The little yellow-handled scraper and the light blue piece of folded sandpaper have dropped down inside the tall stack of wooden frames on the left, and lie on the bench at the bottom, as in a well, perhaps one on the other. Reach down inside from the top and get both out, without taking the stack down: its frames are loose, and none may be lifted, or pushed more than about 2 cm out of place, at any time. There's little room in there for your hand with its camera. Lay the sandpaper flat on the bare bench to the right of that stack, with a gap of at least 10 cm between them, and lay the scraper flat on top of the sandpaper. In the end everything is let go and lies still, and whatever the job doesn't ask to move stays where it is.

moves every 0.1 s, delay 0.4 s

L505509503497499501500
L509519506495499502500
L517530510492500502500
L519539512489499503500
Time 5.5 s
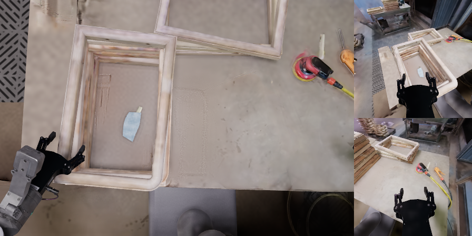C583 R655720262470558576593499537071e654722147 L444689259533559574591500459071e426680138

L524546513487499504500
L526550514486499504500
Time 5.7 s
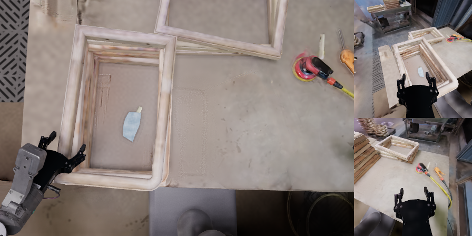C583 R655720262470558576593499537071e654722147 L445692260531561573592500461071e426680140

L526553514485499505500
L524554513484499505500
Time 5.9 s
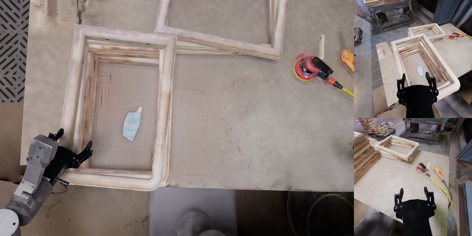C583 R655720262470558576593499537071e654722147 L448700263529567568593499462071e424679144

L522554512484499505500
L520555512485499505500
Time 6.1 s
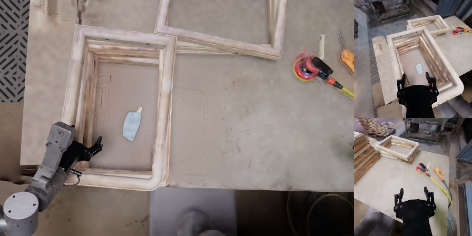C583 R655720262470558576593499537071e654722147 L453709266526574562593498464071e422677151

L519556511485499505500
L518556511484498505500
